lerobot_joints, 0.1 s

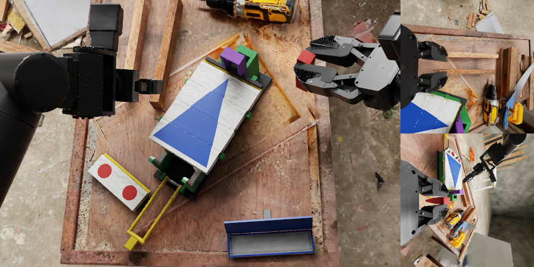R joints -13 -77 46 -114 -59 -2 1, 469 -218 163, 70 57 -42, 63 -77 0, 22. L joints -62 21 -60 -66 81 64 28, 580 76 70, 37 -18 -91, -42 -91 0, 32. Camera 141 -52 849, 36 5 -93, -29 -94 -17
{"right_j1.pos": -13.1, "right_j2.pos": -77.1, "right_j3.pos": 46.0, "right_j4.pos": -114.4, "right_j5.pos": -59.5, "right_j6.pos": -2.2, "right_j7.pos": 1.1, "right_grip.pos": 27, "left_j1.pos": -61.7, "left_j2.pos": 20.7, "left_j3.pos": -59.6, "left_j4.pos": -66.4, "left_j5.pos": 81.0, "left_j6.pos": 63.8, "left_j7.pos": 28.5, "left_grip.pos": 39}

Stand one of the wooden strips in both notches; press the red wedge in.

{"right_j1.pos": -13.1, "right_j2.pos": -77.1, "right_j3.pos": 46.0, "right_j4.pos": -114.4, "right_j5.pos": -59.5, "right_j6.pos": -2.2, "right_j7.pos": 1.1, "right_grip.pos": 7, "left_j1.pos": -63.8, "left_j2.pos": 21.0, "left_j3.pos": -61.1, "left_j4.pos": -62.5, "left_j5.pos": 78.0, "left_j6.pos": 62.7, "left_j7.pos": 23.0, "left_grip.pos": 39}
